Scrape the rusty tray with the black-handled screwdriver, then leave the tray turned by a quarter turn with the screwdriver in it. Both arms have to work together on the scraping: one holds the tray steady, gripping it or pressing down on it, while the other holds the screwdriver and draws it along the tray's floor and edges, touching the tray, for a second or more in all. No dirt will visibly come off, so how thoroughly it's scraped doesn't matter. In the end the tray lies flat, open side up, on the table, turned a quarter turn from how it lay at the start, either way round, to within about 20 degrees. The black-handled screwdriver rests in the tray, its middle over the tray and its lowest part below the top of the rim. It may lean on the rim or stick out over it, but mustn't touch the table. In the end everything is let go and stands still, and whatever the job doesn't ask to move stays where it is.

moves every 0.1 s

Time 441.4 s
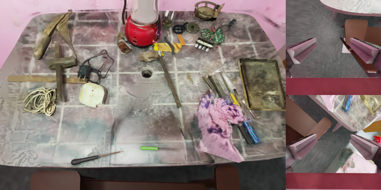C564 R604643245499595530576481562083e651599206 L371642243501600499600499502082e332595216

R500500512501502501500 L512500505503504498500
R502499525502504501500 L524501508504509496500
R502498542503507502500 L541502515507515494500e504497505
R502498555504509504500e498495511 L553503521510519492500e506499506
R502498560505510505500e496495512 L556504522512521490500
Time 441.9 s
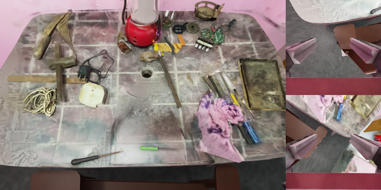C564 R604643264497594535584483552083e649600209 L389642251513598512597490476082e334596218

R504498561505511504500 L557505521512522490500
R502500560505511504500 L556508519512523490500
R501500559505511504500 L555510519512523489500
R501501559505512505500 L553512517511522489500
R501502559506512505500 L551513516511522490500
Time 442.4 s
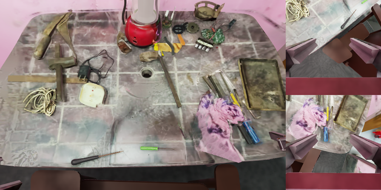C564 R605644295498590544594487531083e641601217 L418644263540588525573486433082e339604215

R501504559506512505500 L548515514511522490500
R501505559506513506500 L547516513511522489500
R500507559506514506500e469507517 L544518512511522489500
R500509558507515506500e466507517 L543518511511522489500
R497510548506513506500 L534517508508518491500
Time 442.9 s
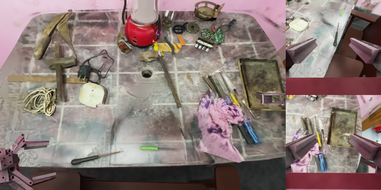C564 R607649325502584554600495504083e628604225 L440651272565573523535498407082e342613210

R499508539505511505500 L527515505506514493500
R500505527504507503500 L519511503503510495500
R500504518502505502500 L514508501501506496500
R501502509501503501500e490502503 L507505499500503498500
R500499503e494502501 L503503498
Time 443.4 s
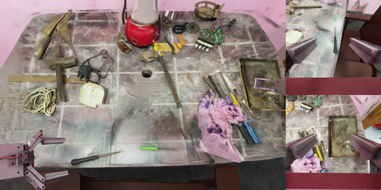C564 R607651336504581558600500493083e621604228 L447655273572567518522503402082e345615210

L501503498
L501503498
R501498500 L501503498
R501498500 L501503498
L501503497
L501502497
L501502498
L501503498
L501503498
L501503498
L500503498
R498507503499500500492 L505507497499500500492
R495513507499499500492 L510512497499500500492
R490523511498499500484 L515521496498500500484
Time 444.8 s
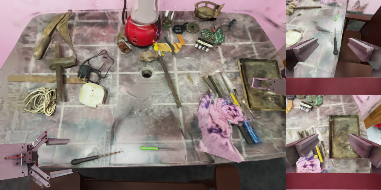C564 R605655338504582557600500493074e619604229 L450657274572567518522503402074e347616210

R488531513497499500484 L518528496498500500484
R488530511497499501484 L515529495498500500484
R491527508497499501484 L510527495498500500484
R494522505498500500484e483501503 L506523496498500500484
R495518503499500500484e485502502 L504519496498500500484
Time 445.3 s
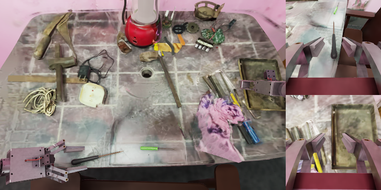C564 R602668342503585553600499495047e611603232 L455668273572567518522503402048e352620208

R496515500499500501484 L502514497499500500484
R498510499499500501484 L501511497499500500489
R499505500500500500484 L501507497498500500494
R500502500500500500490 L501504497
L501503498
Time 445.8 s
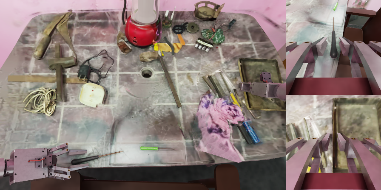C564 R601672342503585553600500495021e609604232 L455672273572567518522502402033e352621207

L501503497
L501502497
L501502497
L501503497
L501503498
L501502499
L500501499
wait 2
R498500500500500500494 L500501499500500500490
R497501500500500500494 L500501499500500500490
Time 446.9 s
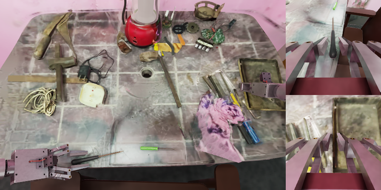C564 R601672342503585553600500495017e609604232 L455672273572567517521502402027e353621207

R498501500500500500482 L500501499500500500471
R499501500500500500484 L501501500500500500476
R500500500500500500493 L500501500499500500485
L500500499499500499485
L500500499500500499485
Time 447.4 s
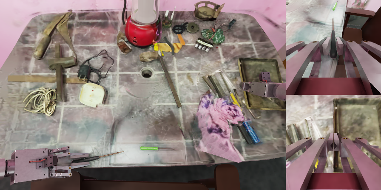C564 R601672343503585553600500495002e609604232 L455672273573567517521501402016e352621208

hold
R500496499 L500494500
R500492499 L500486500
R500486499 L501476500
R500481499 L502468501
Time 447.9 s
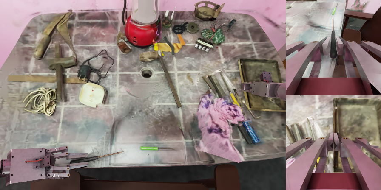C564 R600670341503586552600500495002e609604232 L456667272573567516521500402016e352620209

R501474500 L503457504
R501469500 L504450505
R500474500e495495503 L504459506
R500482500e493498502 L504471506
R499492500 L503486503
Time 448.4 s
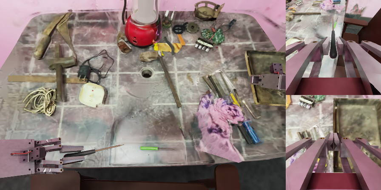C564 R601657341503585552600500495002e609601234 L457647274573567517521501402016e353614217

R500498500 L501496501
hold
hold
R493497498500497500499
R487495495500495500499
R476493489500489500499
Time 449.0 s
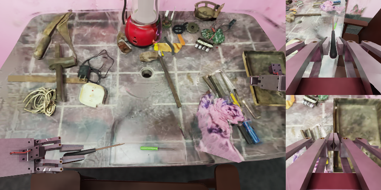C564 R597656339500585552600500501002e608602233 L458646274573567517521501402016e353613217

R467493485500485500499
R455493479500483500499
R446493475500481500499
R442495473500481500499
R442496473500482501499e482511495
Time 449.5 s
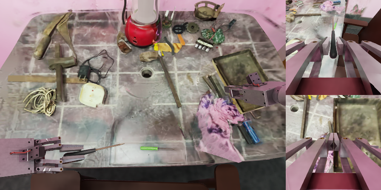C564 R572652328483585550594500533002e606607231 L458646274573567517521501402016e353613218

R442497473500482501499e479510496
R441499473500482501499
R441499473500482500499 L505495503499498500490
R441499472499482500499 L510491505499497500490
R440500472500480500499 L512490506496491500490
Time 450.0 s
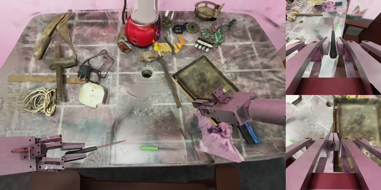C564 R542651314467585541578500562002e596610230 L459644276572567519527498404016e355613219

R440501473500480500499 L511491506493484501490
R441504472500478501499 L513490507491479501490
R442505473500476501499 L515489508489475500490
R449508475499476500499 L516491509489475500490
R452508478500475500499 L518492508489475501490
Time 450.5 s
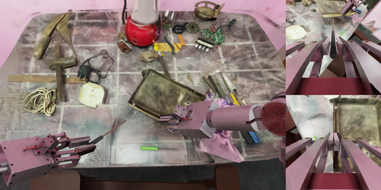C564 R514655300453585524544500590002e585607231 L466641280560573533566479428016e368612224

R463509483499478501499 L518495508489475501490
R470508487499479501499 L519496508489475501490
R477510490500483501499e480486504 L518501507488474500490
R480511492500487501499e481489501 L519503507488474500490
R483519492499493500499 L518508506488474501490
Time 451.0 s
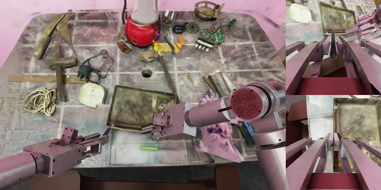C564 R502662294448585507514500599002e577602233 L473642284540583540591467477016e390607229

R487523495 L517511505488475501490
R493522496 L514513504490479500490
R497520497 L512513503492482500490
R499515499 L508510502494488501490e513485504
R499510500 L506506501496493500490e505486507
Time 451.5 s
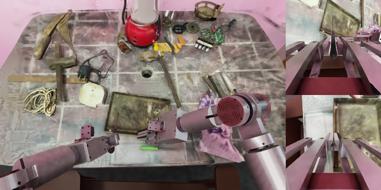C564 R499671293448585506513501599002e575603231 L479649286527589537593467512016e405601229

R499504500 L501502502499496500490
hold
hold
hold
L501505500
L501510500
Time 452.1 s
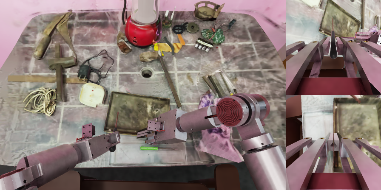C564 R499672293448585507512500599002e574603231 L479649287526589537593466516016e405600230

L501517500
L500522500e492504500
L500519499e491501502
L498512501
L500506505
